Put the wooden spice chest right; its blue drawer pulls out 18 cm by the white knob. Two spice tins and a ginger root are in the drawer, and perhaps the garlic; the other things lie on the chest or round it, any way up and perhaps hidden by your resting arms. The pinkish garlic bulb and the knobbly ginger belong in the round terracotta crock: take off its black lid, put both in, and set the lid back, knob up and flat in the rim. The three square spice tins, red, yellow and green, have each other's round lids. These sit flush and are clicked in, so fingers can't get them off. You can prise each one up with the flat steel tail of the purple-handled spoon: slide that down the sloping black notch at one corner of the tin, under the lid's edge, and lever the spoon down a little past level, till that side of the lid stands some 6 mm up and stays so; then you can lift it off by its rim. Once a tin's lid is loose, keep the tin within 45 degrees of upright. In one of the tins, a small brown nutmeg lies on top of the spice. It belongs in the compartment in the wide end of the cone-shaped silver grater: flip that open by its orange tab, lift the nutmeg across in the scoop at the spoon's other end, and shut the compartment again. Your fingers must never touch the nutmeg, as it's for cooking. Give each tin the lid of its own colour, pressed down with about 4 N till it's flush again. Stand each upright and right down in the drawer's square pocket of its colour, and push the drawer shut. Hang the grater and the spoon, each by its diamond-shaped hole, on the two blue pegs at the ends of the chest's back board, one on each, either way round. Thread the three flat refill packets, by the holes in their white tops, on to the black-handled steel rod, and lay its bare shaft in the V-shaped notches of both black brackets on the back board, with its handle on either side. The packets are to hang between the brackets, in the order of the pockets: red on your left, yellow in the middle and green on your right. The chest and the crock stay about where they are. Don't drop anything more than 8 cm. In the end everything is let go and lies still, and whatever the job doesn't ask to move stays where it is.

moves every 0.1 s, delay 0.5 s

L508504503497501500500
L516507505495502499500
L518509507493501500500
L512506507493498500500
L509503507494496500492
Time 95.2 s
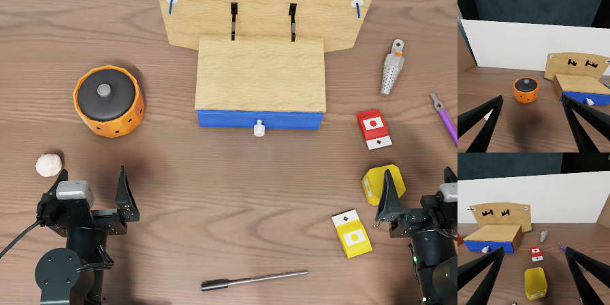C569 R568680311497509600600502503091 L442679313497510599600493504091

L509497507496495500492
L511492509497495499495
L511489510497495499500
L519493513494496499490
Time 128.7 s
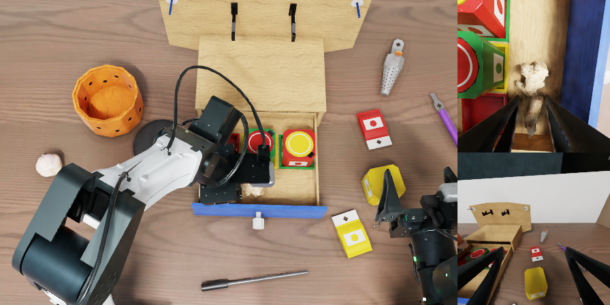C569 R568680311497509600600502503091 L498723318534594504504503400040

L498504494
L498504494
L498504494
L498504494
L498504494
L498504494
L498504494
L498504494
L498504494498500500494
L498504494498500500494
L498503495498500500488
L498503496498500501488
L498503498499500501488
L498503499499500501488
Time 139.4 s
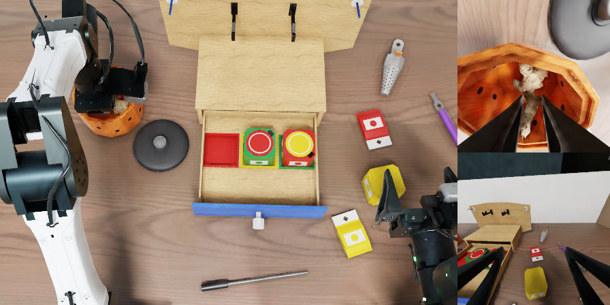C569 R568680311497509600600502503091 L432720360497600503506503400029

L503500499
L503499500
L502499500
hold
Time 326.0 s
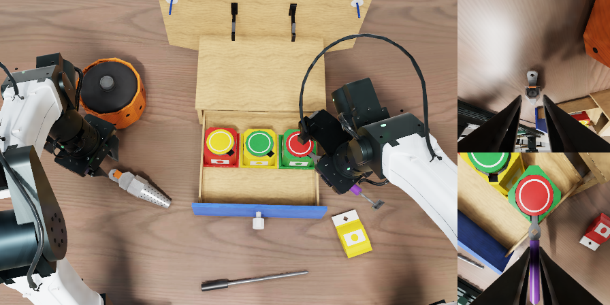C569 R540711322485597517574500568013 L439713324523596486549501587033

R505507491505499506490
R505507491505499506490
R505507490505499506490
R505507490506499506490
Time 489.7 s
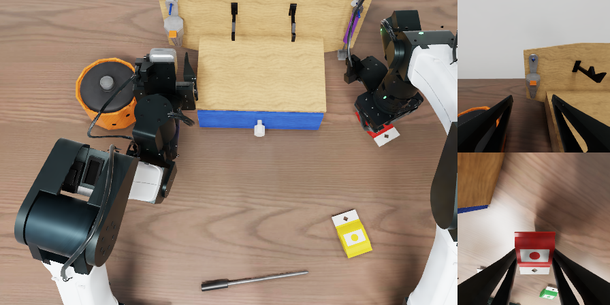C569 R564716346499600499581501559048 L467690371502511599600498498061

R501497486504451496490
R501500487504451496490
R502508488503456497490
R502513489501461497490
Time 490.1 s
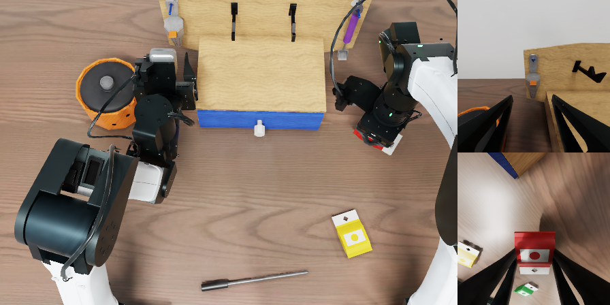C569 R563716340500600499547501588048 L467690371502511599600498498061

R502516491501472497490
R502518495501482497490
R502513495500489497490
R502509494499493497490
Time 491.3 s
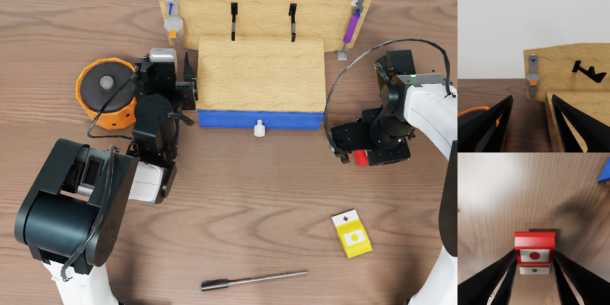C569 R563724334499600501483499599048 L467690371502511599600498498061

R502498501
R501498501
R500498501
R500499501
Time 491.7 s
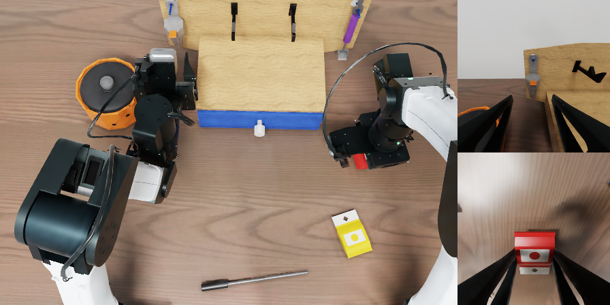C569 R563725333501600500481500598048 L467690371502511599600498498061

R500499502
hold
R500498501
R500501502
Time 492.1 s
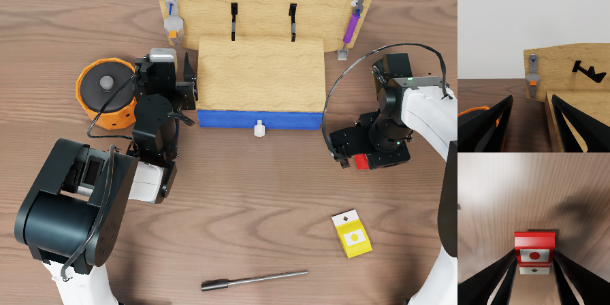C569 R563725333502600500481500598048 L467690371502511599600498498061

R500503502
R500506501
R500508501
R500508498
R501508496
R501508495
R500508495
R500508495
R501508495
R501506496
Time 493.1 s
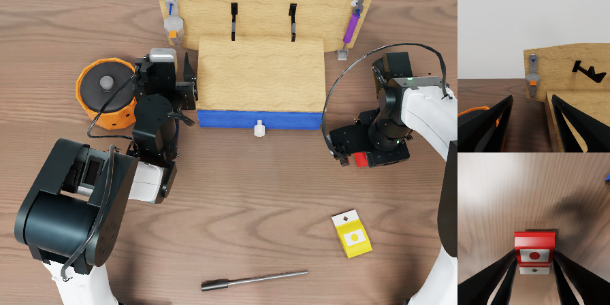C569 R563725335502600503481498598048 L467690371502511599600498498061

R500503498
hold
R500501500500500500523
R500501500500500500523
R500500499500500500520
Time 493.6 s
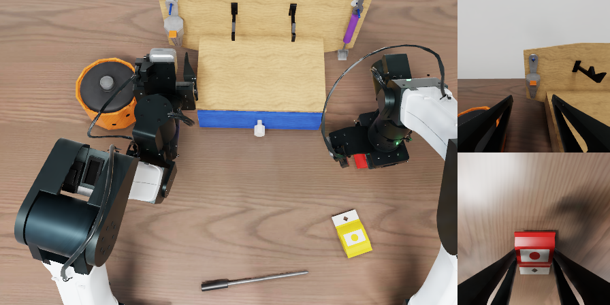C569 R563727334502600501481500598048 L467690371502511599600498498061

hold
hold
hold
hold
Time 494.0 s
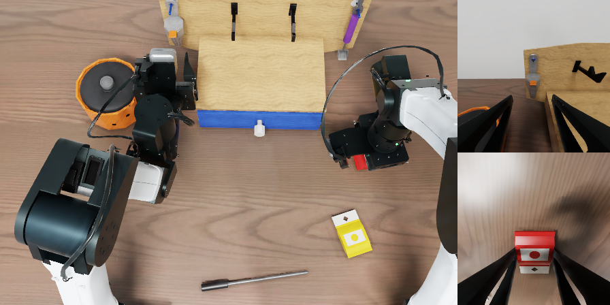C569 R563727334502600501481500598069 L467690371502511599600498498061

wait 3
R499492506503500500500 L497502501499499501500
R499485511505500500500 L493503502
R499478511505500500500 L496506490496505504500
R499471510505500500500 L500508478495510506500
R499468509504500501500 L507511458493520510500
R499467508504500500500 L515512446492529512500
R499469508504500500500 L521515436490536514492
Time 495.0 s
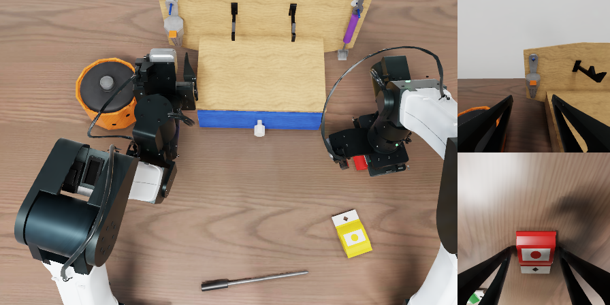C569 R563727333502600500481500598070 L467691371502512599600498498061

R499471508504500500500 L526515432490540515492
R499475511505500501500 L529514429491543515500
R499478512506500501500 L530512428493544514500
R499481512506500501500 L533505430496546514486
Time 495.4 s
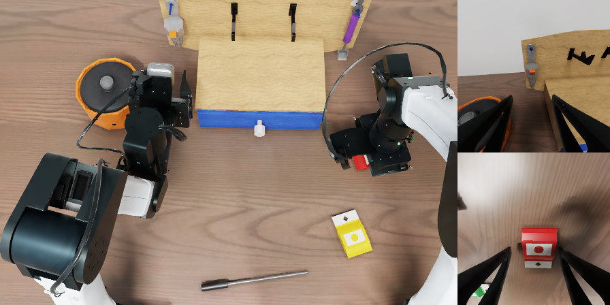C569 R563724332502600498481502598070 L467695359513522597599505485061

R498482511506500501500 L536499432498547513486
R498482511506500501500 L534498432500547512493
R499482511506500501500 L530500431500546511500
R499485510505500501500 L527501433500546511500
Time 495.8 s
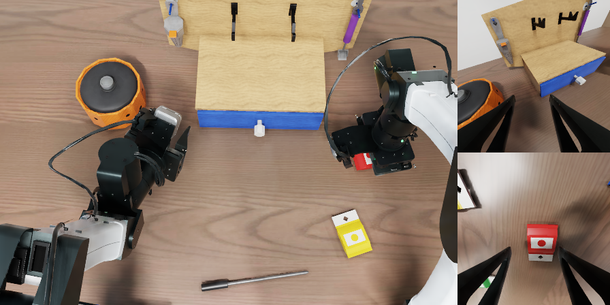C569 R564721331502600496481504598070 L471702336542543580585511449054

R499492506 L526499437502545510500
R499498501 L524503436500545509500
L521512430496543509500
L518512440497538508500
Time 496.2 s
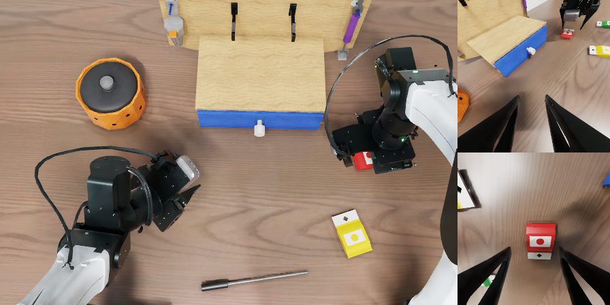C569 R563719332502600498481502598070 L478707314561560552559509420040

L516509452499532506500
L510514473501520503500
L505520488501511501500
L501518494500505501500
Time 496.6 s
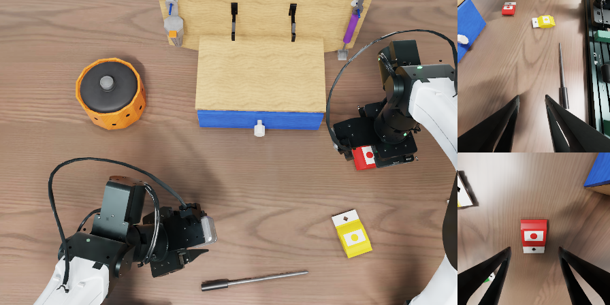C569 R563716334502600502481499598070 L484713288567574512517501402040

L498512492498503502500
L499505493498503501500
L501503495
L501503495
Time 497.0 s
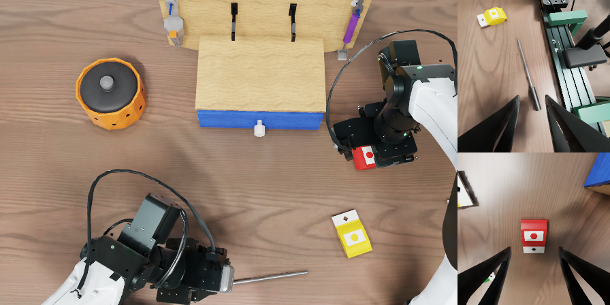C569 R563716334502600502481499598070 L489717275563577493486502401040

L501503495
L501502497
L501501497
L501500498
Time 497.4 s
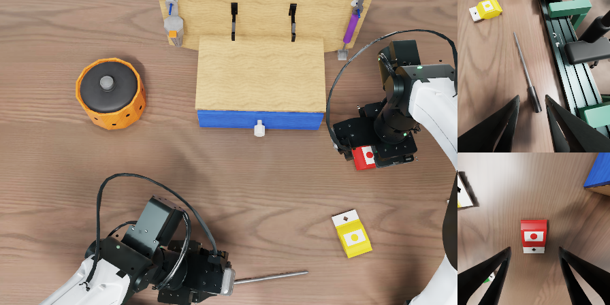C569 R563716334501600502481499598070 L489719273562578491485500401040

L501499498
hold
hold
L499505498
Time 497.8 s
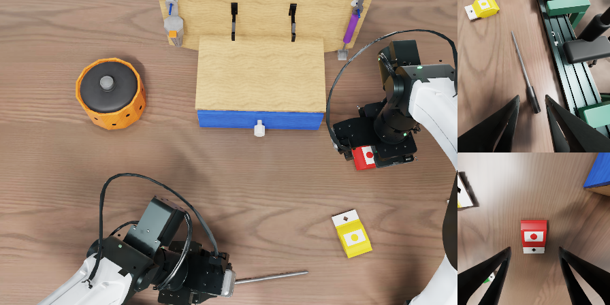C569 R563716334501600502481499598070 L489720273561579489483499401040

L498510497499500501500
L497511497
L498510499
L498509500500500501500
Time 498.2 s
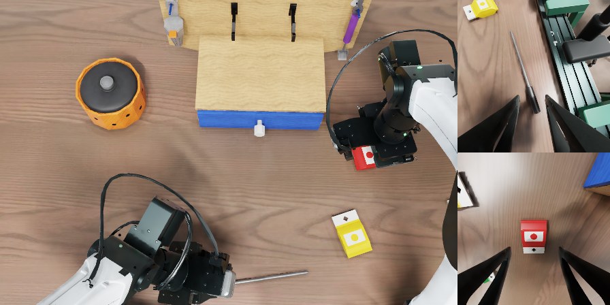C569 R563716334501600502481499598070 L489720273561579489483499402040

L498509500
L499508501501501501500
L500508504
L500507504
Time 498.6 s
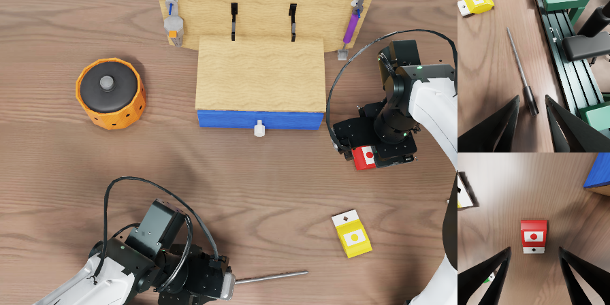C569 R563716334501600502481499598070 L488723272561578488482499402040

L499505502
L499502501
L499501501
L499501502
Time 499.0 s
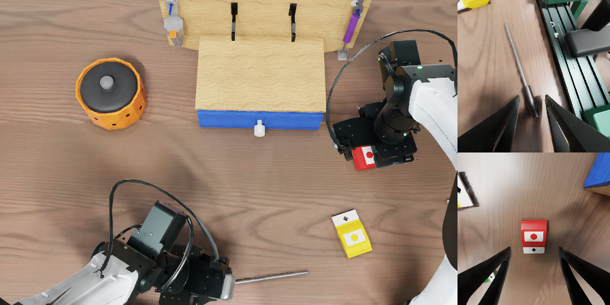C569 R563716334501600502481499598070 L489726272561578488481499402040

L499501502
L499501502
hold
hold
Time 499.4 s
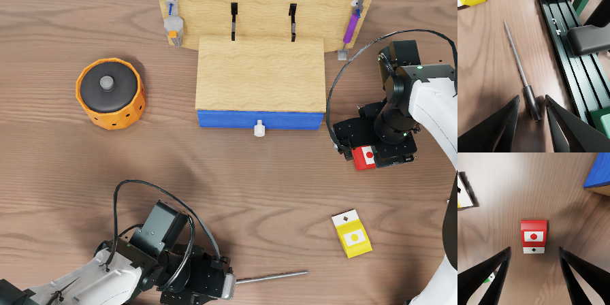C569 R563716334501600502481499598070 L489727272560579487481499402040

hold
hold
L500500501501500500460
L500500501501500500460
L500500500500500500484
L500500500500500500488
L500499499500500499488
L500499499500500499488
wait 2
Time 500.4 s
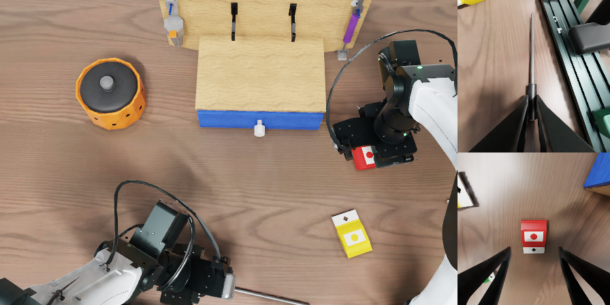C569 R563716334501600502481499598070 L489727273560579488481500402013

hold
hold
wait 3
R501500502 L503494507501499498490
R501500503501501500500 L505489515503497497490
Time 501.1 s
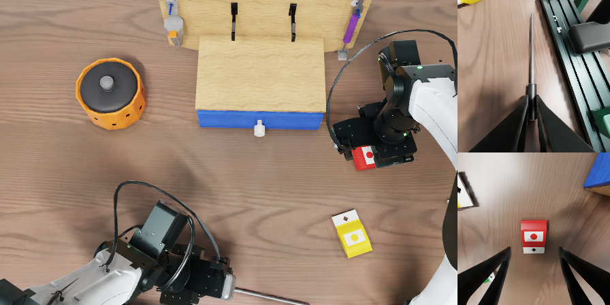C569 R563716334501600502481499598070 L488727272560579488481500402013

R501503499500508499500 L505480514503497497490
R500506494498515499500 L505471512502498497490
R501506493498526498500 L505465514503499496490
R502506494499536498500 L504464518503499496490
R502505495499542497500 L500468535510500494490
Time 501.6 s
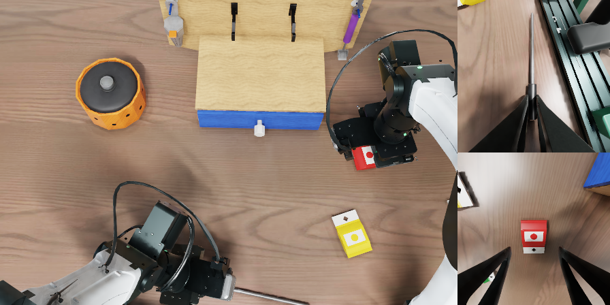C569 R563716334501600502481499598070 L488727273560579488481500402012

R502504495500546496500 L497471552517501491490
R502503497501548496500 L493474561522502491490
R503503496501550496500 L490477560522504491490
R503502497501550496500 L490477560523505492490
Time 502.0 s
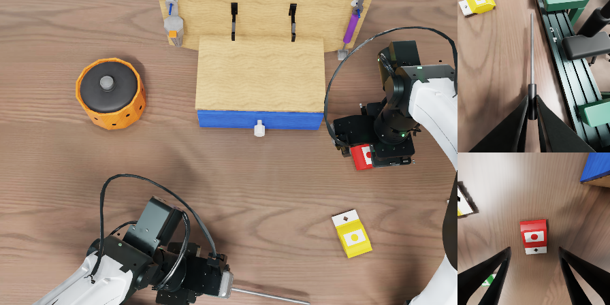C569 R563717333501600501499499600070 L487719273561578488483498401012

R503502497502550495500 L490476562524505491490
R503502498502550495500 L490475562524505491490
R503502498503551495500 L489476561523504491490
R504502498503551496500 L489475560523504492490
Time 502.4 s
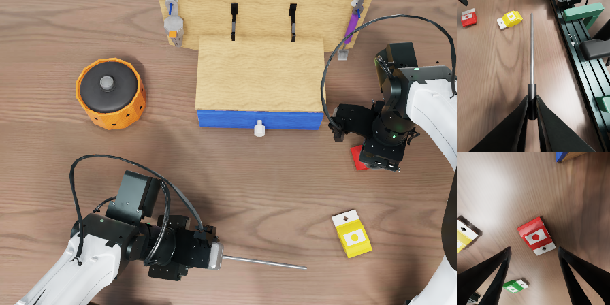C569 R563717333503600499542499591070 L484713289567574502487513402012

R504502498503551496500 L488475559522504492490
R504502498504550496500 L488475559522503491490
R504502498504550495500 L488476559522503491490
R504501498504550495500 L488476558520502491490
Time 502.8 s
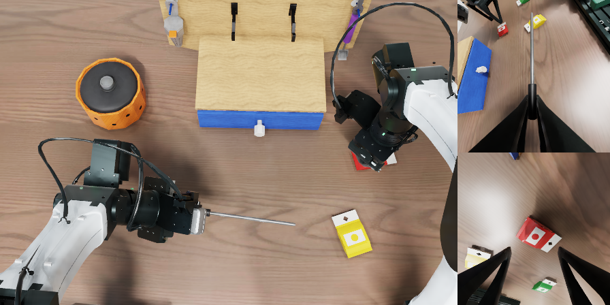C569 R563717333506600499579496562070 L480708308573567516488536407013

R504501498505551495500 L488476557519502490490
R504501498505551495500 L487476557518502490490
R504501498506550495500 L487477556517502490490
R505501498506550495500 L489477554517502490490
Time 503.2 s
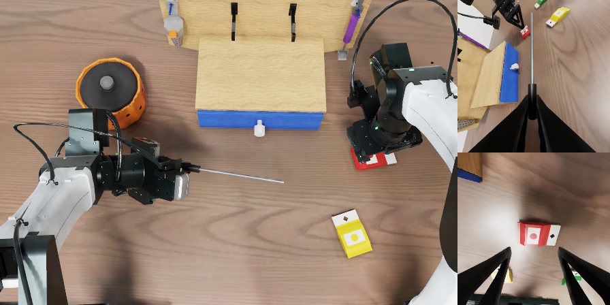C569 R563717333507600499598493518070 L476702326578555529490557418013

R505501498506550495500 L492478552517503490490
R506501498507551495500 L495486541511503491490
R505501498507550495500 L497494531505502492490
R506505497506550495500 L498498518500501494490
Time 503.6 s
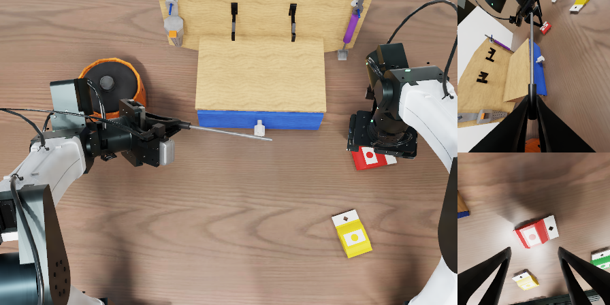C569 R563717334509600499595491471070 L472696345582541539495574433013

R506509496505550494500 L498498511498500495490
R506508498506545495500 L497496509498499497490
R505506500506540495500 L497497508498499498490
R505511502505529495500 L496498508
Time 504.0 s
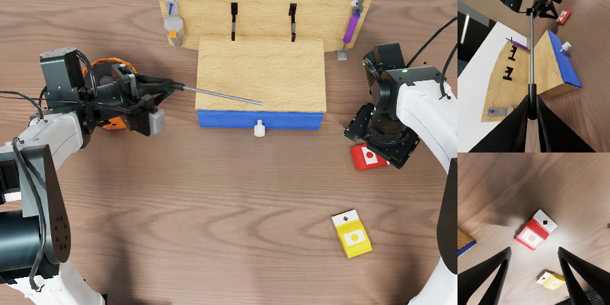C569 R564717333510599499571492430070 L470692359586527543499586449013

R505515504505519496500 L496498508
R505515502503510496500 L497499507
R506514496499506495500 L498501504
R506512495498504495500 L499501502
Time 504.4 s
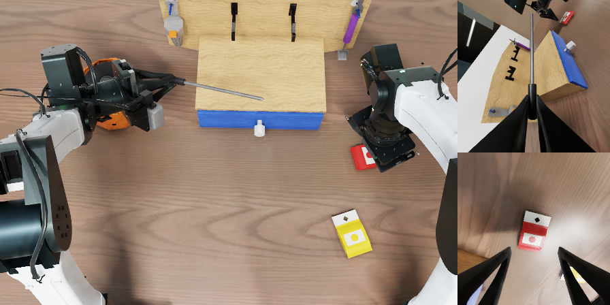C569 R564717333511599500539495408070 L470691360587525542500586449013

R506511496498503495500
R505511496498502495500
R505511496498501495500
R505510496498501496500
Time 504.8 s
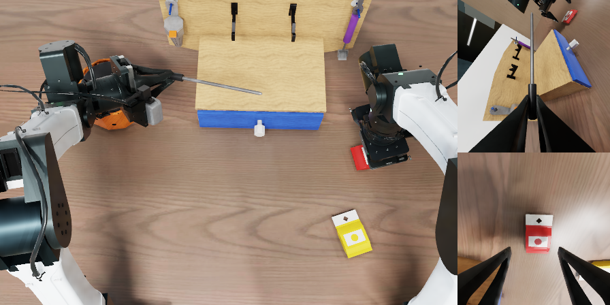C569 R564718335512599504521501402070 L470691362587524542502585448013

R504508497498501497500
R502504499
hold
hold
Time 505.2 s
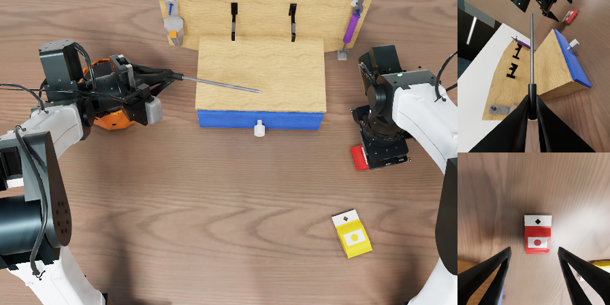C569 R564718335513599504520501402070 L470691362587524542502585447013

hold
hold
R500505498
R500510497499500501500
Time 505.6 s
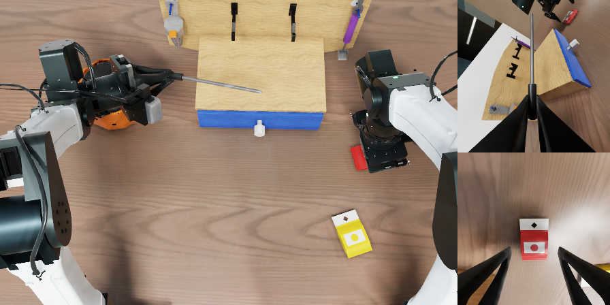C569 R565720334516599502519499402070 L470691362587524542502585447013

R500511495
R500510496
R499509497
R499509498
R499509499
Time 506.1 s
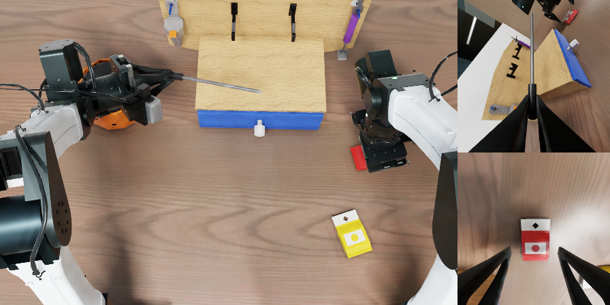C569 R565722334516599503519500402070 L470691362587524542502585447013

R499509501
R498507501500499501500
R498504500
R499502499
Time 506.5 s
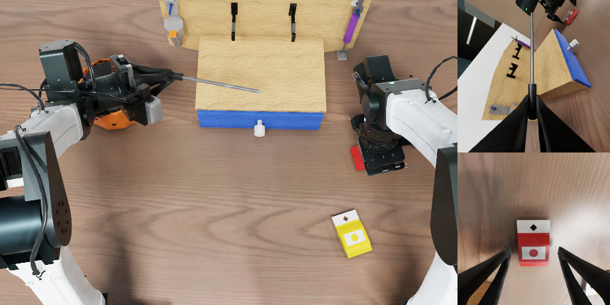C569 R565725334516599502519499402070 L470691362587524542502585447013

hold
hold
hold
R499500499499499501460
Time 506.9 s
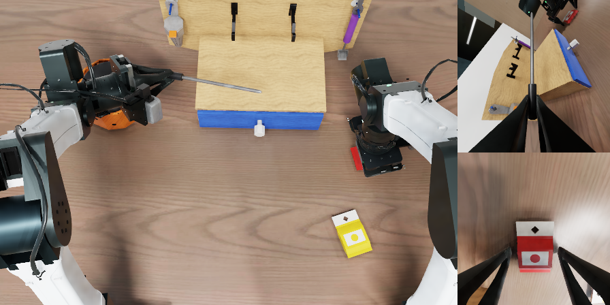C569 R565727334516599502519499402070 L470691362587524542502585447013

R499500499499499501460
R499500499499499501460
R499500500500499501460
R499500500500500501460
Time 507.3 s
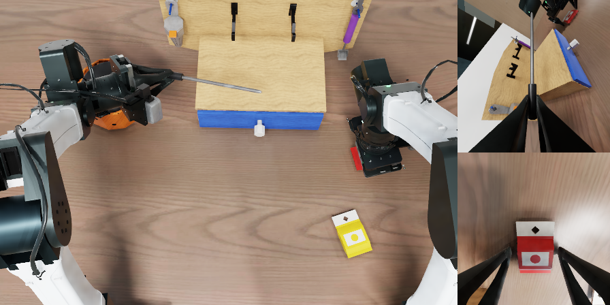C569 R565727334516599502519499402070 L470691362587524542502585447013

R499500499500500501460
hold
hold
hold
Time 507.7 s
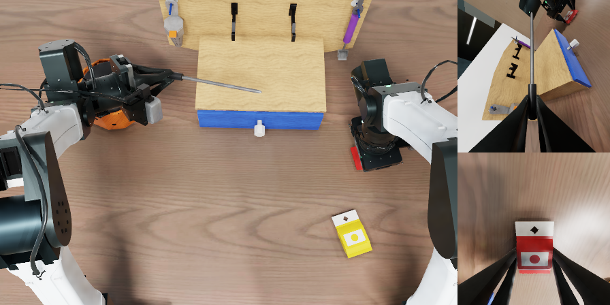C569 R565727334516599502519499402047 L470691362587524542502585447013

hold
R498493505502500501490
R498486510504500501490
R499476509504500501490
R500466510505500501490
R498460509507498500490
R497457513511495499490
R491460514517486499490
R485465514522478499490
R480471509525470497490
